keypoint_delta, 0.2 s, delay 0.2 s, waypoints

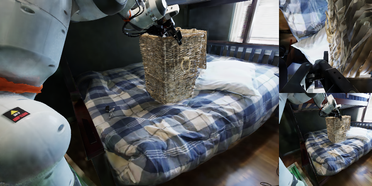R 221 140 902, 50 82 30, -42 -7 90, 59. Camera 573, -4 46 89, 100 10 0

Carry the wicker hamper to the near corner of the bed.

R506501502476493561526500454
